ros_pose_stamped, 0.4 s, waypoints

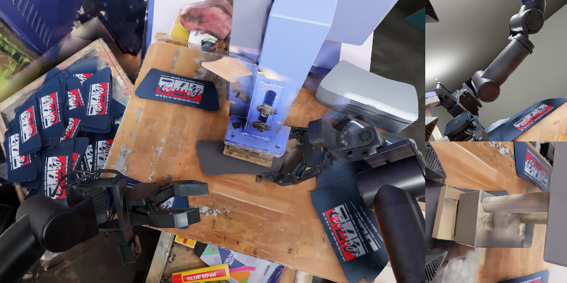R 426 -46 17, -14 78 -61, 98 18 0, 86. L 275 51 169, 23 -96 16, 59 1 -80, 103. Camera 171 25 841, 31 7 -95, 23 -97 0
right_pose: {position: {x: 0.4256, y: -0.0457, z: 0.0174}, orientation: {x: -0.576, y: -0.689, z: -0.281, w: 0.338}}
right_gripper: {position: 0.0855}
left_pose: {position: {x: 0.2746, y: 0.0506, z: 0.1690}, orientation: {x: 0.122, y: 0.635, z: -0.694, w: 0.315}}
left_gripper: {position: 0.1030}

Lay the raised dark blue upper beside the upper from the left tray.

right_pose: {position: {x: 0.4096, y: -0.0761, z: 0.0203}, orientation: {x: -0.575, y: -0.690, z: -0.282, w: 0.339}}
right_gripper: {position: 0.0823}
left_pose: {position: {x: 0.2745, y: 0.0506, z: 0.1689}, orientation: {x: 0.123, y: 0.635, z: -0.694, w: 0.315}}
